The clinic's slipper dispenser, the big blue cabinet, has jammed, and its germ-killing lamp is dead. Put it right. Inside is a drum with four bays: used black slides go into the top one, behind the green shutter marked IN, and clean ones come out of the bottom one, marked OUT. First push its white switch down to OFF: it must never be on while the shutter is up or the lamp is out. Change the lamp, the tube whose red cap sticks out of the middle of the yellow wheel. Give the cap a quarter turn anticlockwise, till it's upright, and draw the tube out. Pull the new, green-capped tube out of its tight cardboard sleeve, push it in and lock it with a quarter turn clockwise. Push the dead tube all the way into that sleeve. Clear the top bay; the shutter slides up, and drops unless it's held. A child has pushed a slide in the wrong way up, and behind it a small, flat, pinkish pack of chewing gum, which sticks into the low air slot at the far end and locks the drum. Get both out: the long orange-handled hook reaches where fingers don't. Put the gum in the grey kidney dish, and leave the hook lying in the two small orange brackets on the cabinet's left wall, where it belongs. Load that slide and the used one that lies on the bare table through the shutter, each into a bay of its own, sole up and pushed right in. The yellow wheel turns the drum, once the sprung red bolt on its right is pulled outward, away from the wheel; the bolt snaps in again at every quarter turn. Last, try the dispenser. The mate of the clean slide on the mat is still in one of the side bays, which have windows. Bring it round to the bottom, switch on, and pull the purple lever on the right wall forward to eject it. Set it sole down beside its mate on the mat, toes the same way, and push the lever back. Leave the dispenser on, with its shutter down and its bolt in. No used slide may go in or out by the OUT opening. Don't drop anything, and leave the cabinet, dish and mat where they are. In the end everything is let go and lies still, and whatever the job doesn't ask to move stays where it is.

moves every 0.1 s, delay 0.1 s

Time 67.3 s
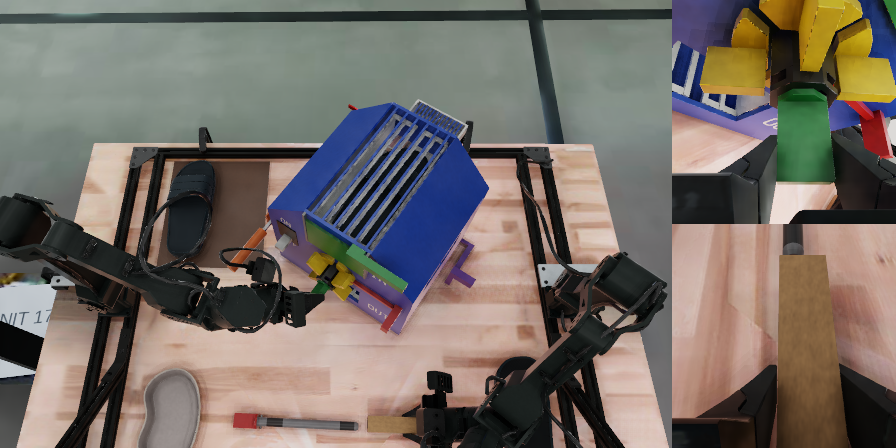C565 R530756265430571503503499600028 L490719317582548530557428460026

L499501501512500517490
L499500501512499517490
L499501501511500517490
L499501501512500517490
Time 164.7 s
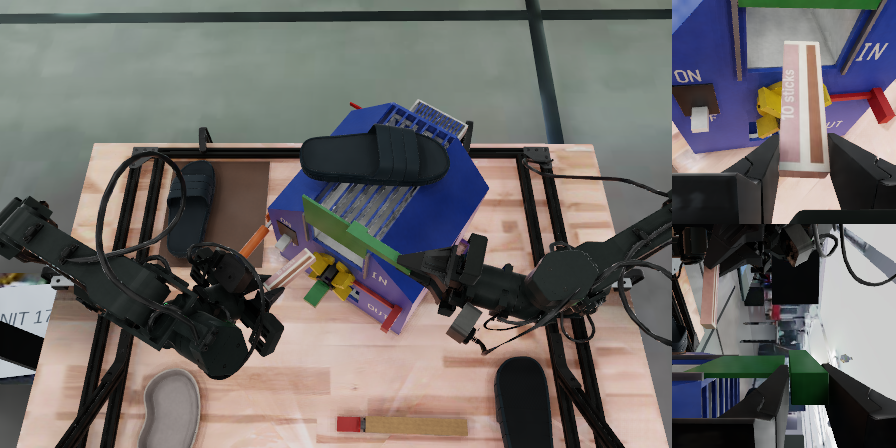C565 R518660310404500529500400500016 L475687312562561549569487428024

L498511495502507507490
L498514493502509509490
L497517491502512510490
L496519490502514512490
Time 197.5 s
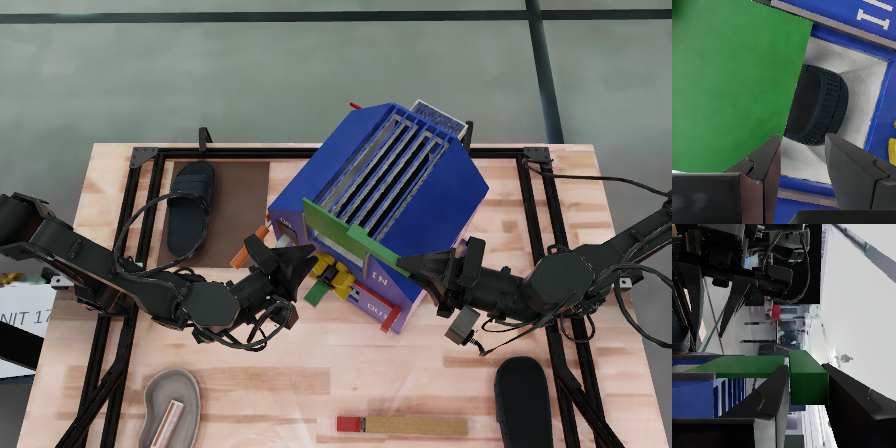C565 R518663310404500529500400500016 L489688326578508562516593468023

R499506500 L498505500485496489500
R499506500 L498504500485496488500
R500506500 L498505500485496488500
R500506500 L498504500485495488500
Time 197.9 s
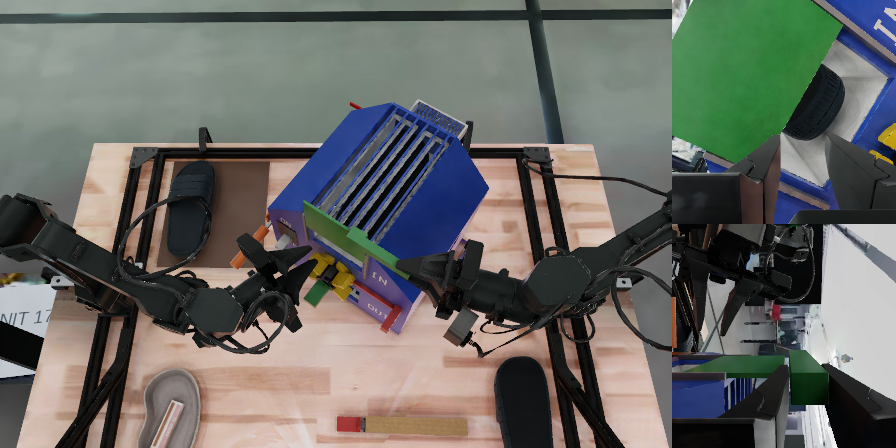C565 R518666310404500529500400500016 L488689326576509565533580450023

R500506500 L498504500484495488500
R500506500 L498504500485496488500
R499507499 L498504500485496488500
R499506499 L498504500485496488500
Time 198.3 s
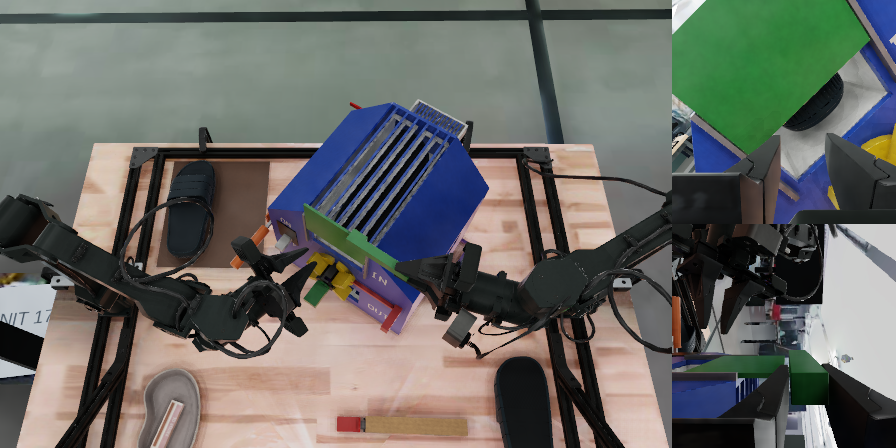C565 R518668310404500529500400500016 L487691326573511567548562438023

R500506500 L498505500485496489500
R500506500 L498505500485495489500
R499507499 L499504499485496489500
R499507500 L499504500485496488500
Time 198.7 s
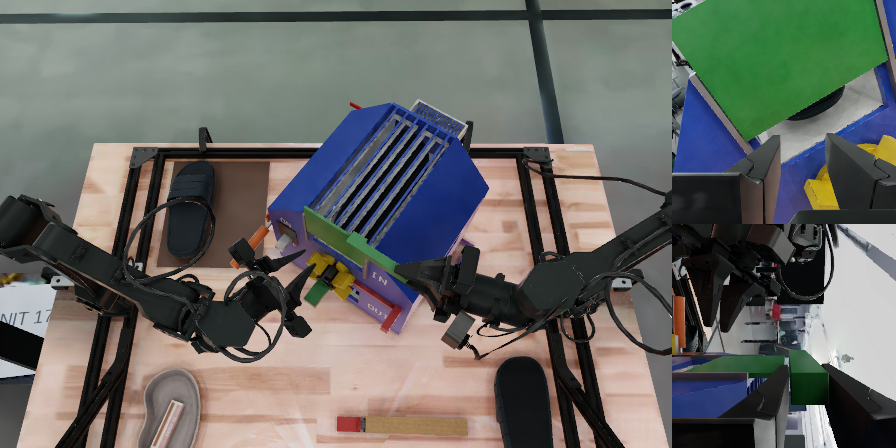C565 R518670310404500529500400500016 L486693325571515569560538430023

R500507500 L498504500485496487500
R500507500 L498504500485496488500
R499507499 L498503500485495488500
R499507500 L498504500485495488500
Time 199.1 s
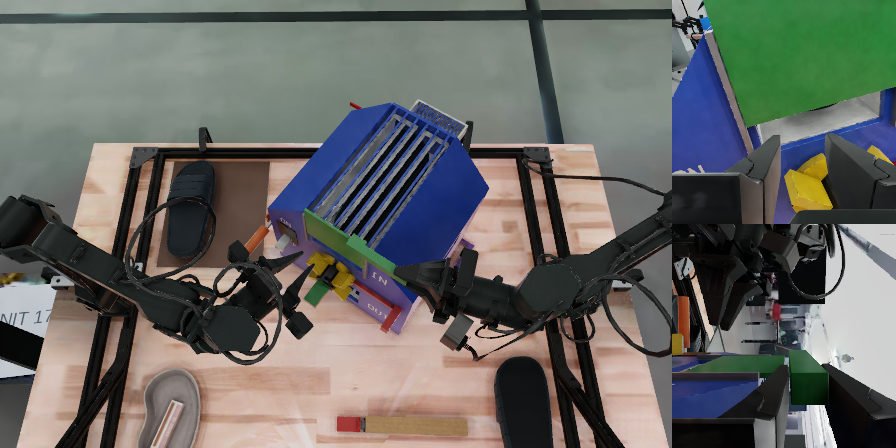C565 R518672310404500529500400500016 L486694326569518570569512429023

R500506500 L498504499484496488500
R500507499 L498505499485496488500
R499506499 L499504499485496488500
R499506499 L499503500485496488500
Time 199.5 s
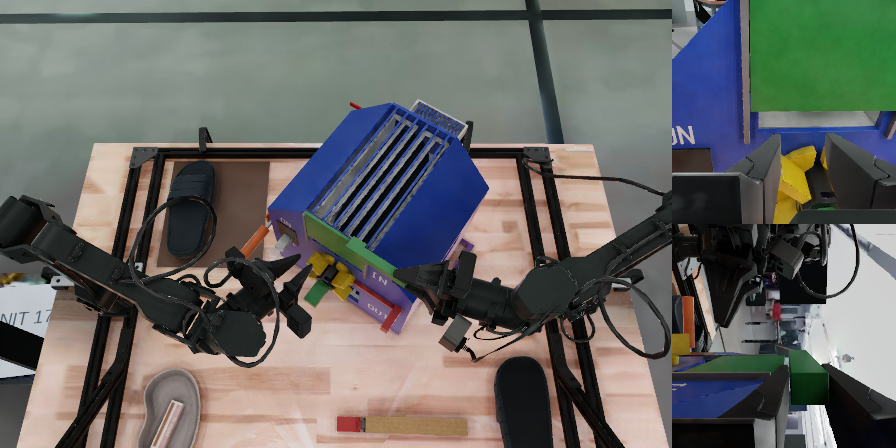C565 R518674310404500529500400500016 L485696325568522570573485434023

R499507500 L498504500485496488500
R500507500 L498504499485496488500
R500507499 L498504500485496488500
R499507499 L499503500484496488500
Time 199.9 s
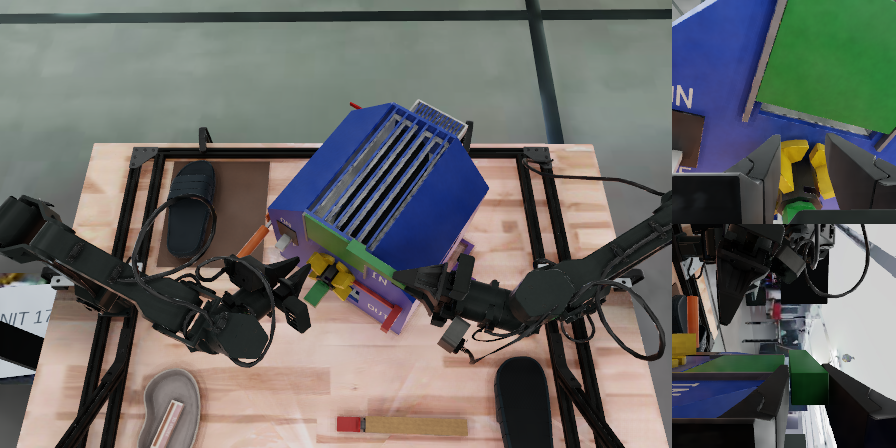C565 R518677310404500530500400500016 L484698325567526569573461444023

R499506500 L499504499484496488500
R500506500 L498504499485496488500
R500507500 L498504500485496488500
R499505499 L499508500490498493500
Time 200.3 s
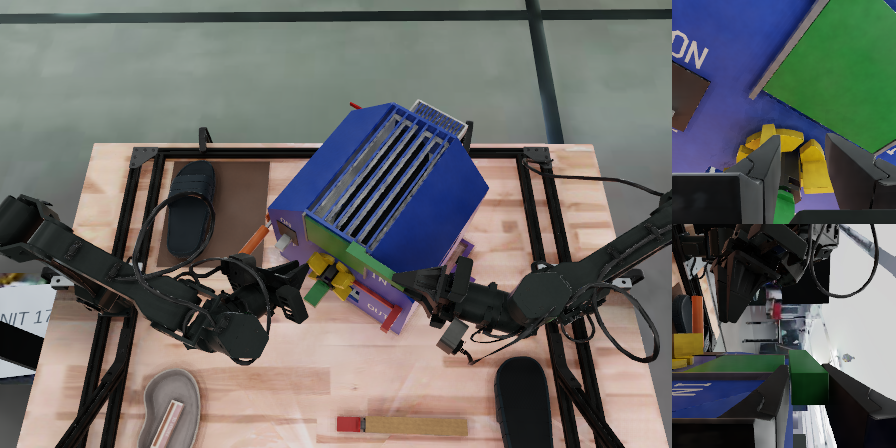C565 R518679311404500530500400500016 L483699325568529568567438459023

R499504500 L500513500496499497500
R500503499 L500515499498499499500
R500503499 L500515499
R499503500 L500515500498499498500
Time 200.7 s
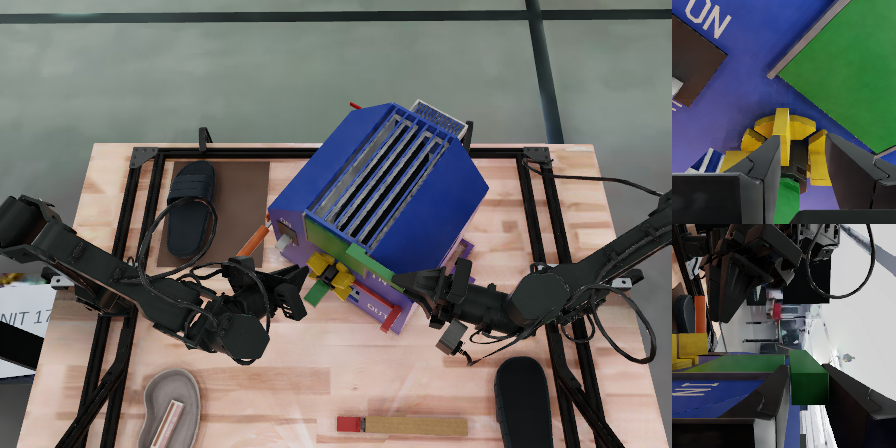C565 R518680311404500530500400500016 L483705325567531567566433465023

R499503500 L500511500
R500502500500499500527 L500505500
R499502499500499500527
R499501499500499500520
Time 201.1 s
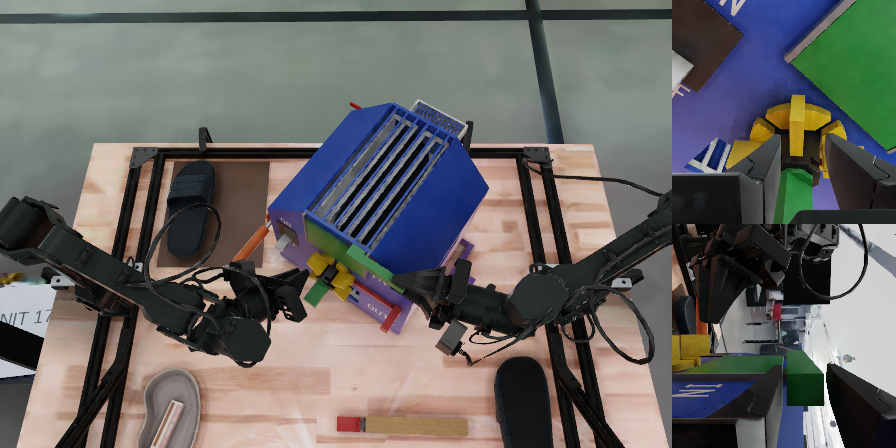C565 R518680310404500528500400501039 L483707325568531567565432465023

hold
hold
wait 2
R502501495
R503501490
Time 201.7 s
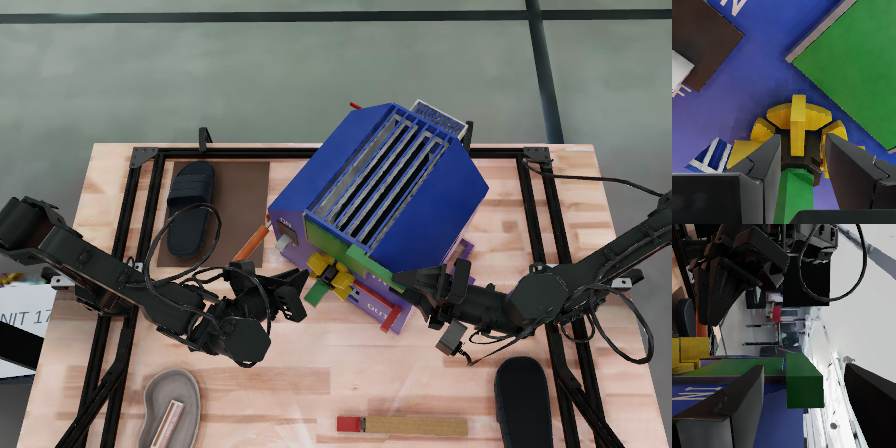C565 R518680310404500528500400501042 L483707325568531567565432465023

R503500488
R503499490
R503499490
R502500491
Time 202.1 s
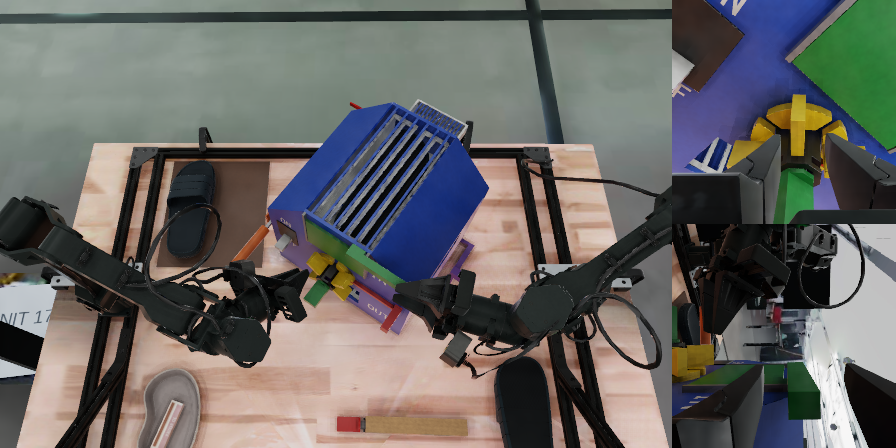C565 R520681305404500528500400501042 L483707325568531567565433465023

R502499493
R502500494
R501500494
R501500494
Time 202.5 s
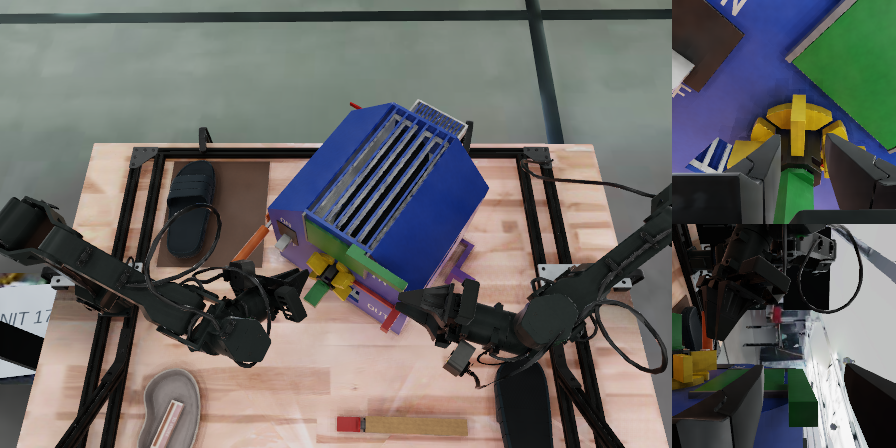C565 R520681302404500528500400501042 L483707325568531567565433465023

R501499496
R501498497
R501497497
R501497497
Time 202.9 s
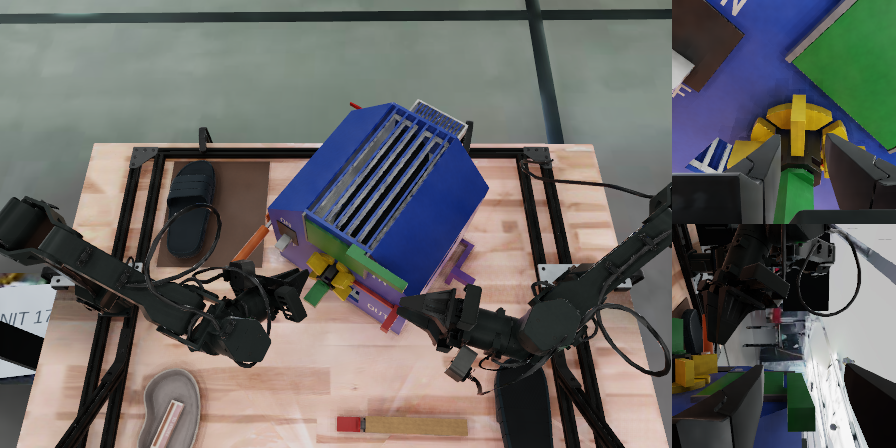C565 R521680301404500528501400501042 L483707325568531567565433465023

R501497496
R501497496
R501496496
R501497497
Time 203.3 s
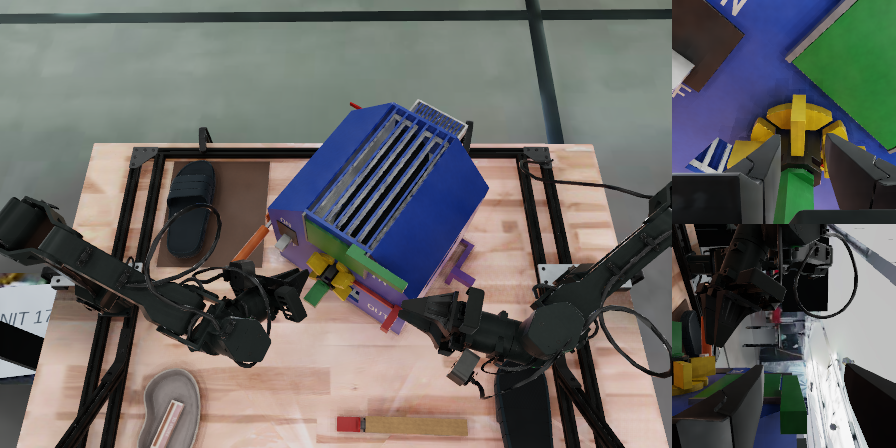C565 R521679299404500528501400501042 L483707325568531567565433465023

R501497496
R501497497
R500497497
R500498497
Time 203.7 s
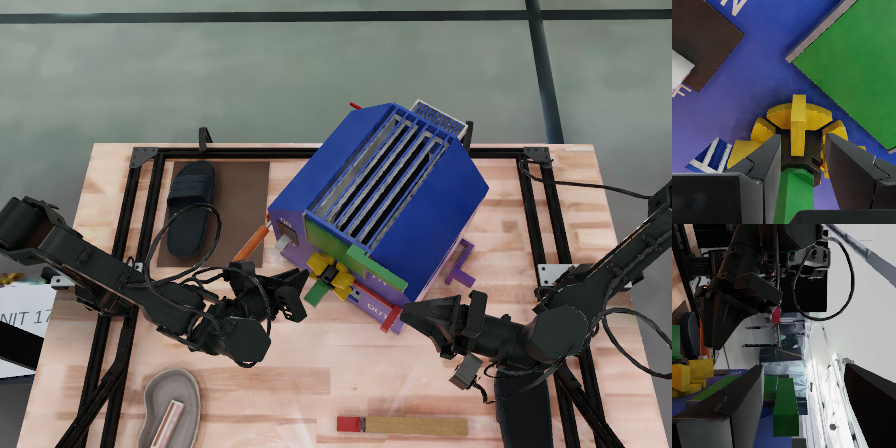C565 R521678298404500528501400501042 L483707325568531567565433465023

hold
hold
hold
hold
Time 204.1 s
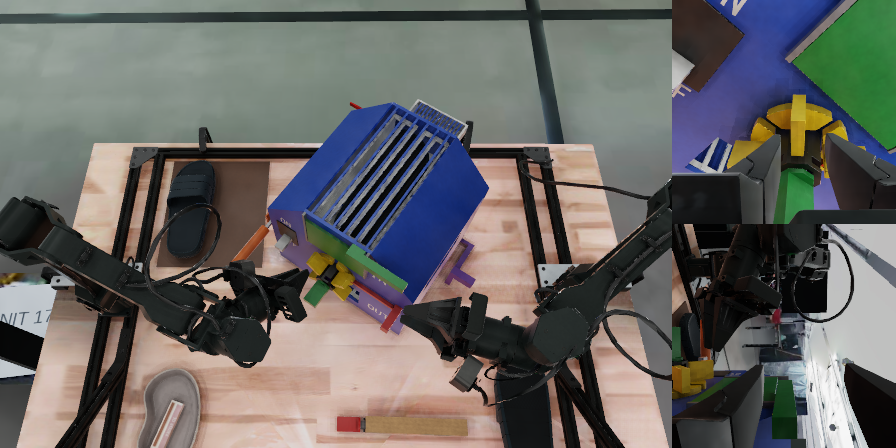C565 R521678297404500528500400501042 L483707325568531567565433465023

hold
R500512500499501498500
R499544498497504494500
R501577500495507490500
R508593505496509488500
R514583510497509490500
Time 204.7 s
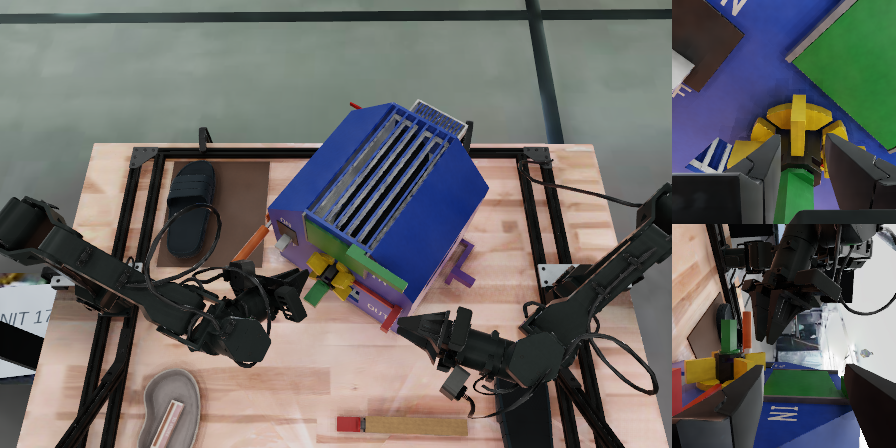C565 R522703298407512536489401506042 L483707325568531567565433465023

R513555510498507494500
R506522505499503498500
R501505502
hold
